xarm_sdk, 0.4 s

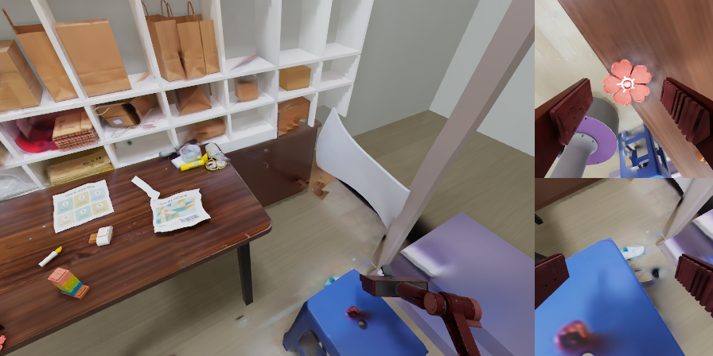R 610 -390 -153, 61 2 -79, -1 -100 -4, 92. L 364 621 38, 0 0 -100, 100 -4 0, 59. Base. Camera 182 1 692, 75 -1 -66, -1 -100 1
right.set_servo_cartesian([609.9, -389.7, -153.5, -177.1, -37.6, -2.6])
right.set_gripper_position(850)
left.set_servo_cartesian([363.5, 620.9, 38.3, 179.9, 0.1, 87.4])
left.set_gripper_position(546)
base.move(0.0, 0.0, 0.0)

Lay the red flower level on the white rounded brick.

right.set_servo_cartesian([609.8, -389.7, -153.5, -177.0, -37.6, -2.6])
left.set_servo_cartesian([364.7, 622.0, 28.8, 179.9, 0.1, 87.4])
left.set_gripper_position(543)
